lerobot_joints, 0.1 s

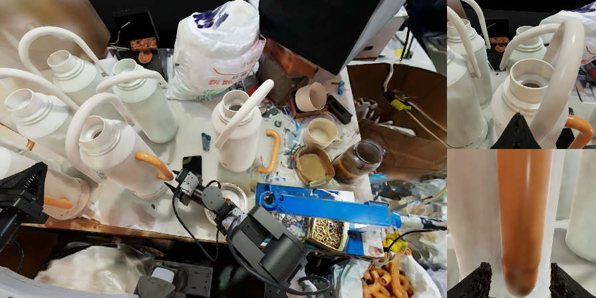R joints 51 121 49 73 -17 1, 291 248 125, 38 92 -1, 92 -38 0, 44. L joints 80 76 106 -81 70 48, 193 385 440, 96 6 -28, 7 -100 2, 0. Camera 102 11 781, 43 10 -90, 12 -99 -6
{"right_j1.pos": 51.4, "right_j2.pos": 121.3, "right_j3.pos": 48.6, "right_j4.pos": 72.8, "right_j5.pos": -16.7, "right_j6.pos": 0.8, "right_grip.pos": 47, "left_j1.pos": 80.4, "left_j2.pos": 76.3, "left_j3.pos": 106.0, "left_j4.pos": -80.7, "left_j5.pos": 69.5, "left_j6.pos": 47.9, "left_grip.pos": 0}

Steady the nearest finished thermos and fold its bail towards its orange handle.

{"right_j1.pos": 51.6, "right_j2.pos": 121.7, "right_j3.pos": 48.9, "right_j4.pos": 72.4, "right_j5.pos": -16.0, "right_j6.pos": 0.8, "right_grip.pos": 48, "left_j1.pos": 80.4, "left_j2.pos": 76.3, "left_j3.pos": 106.0, "left_j4.pos": -80.7, "left_j5.pos": 69.5, "left_j6.pos": 47.9, "left_grip.pos": 0}
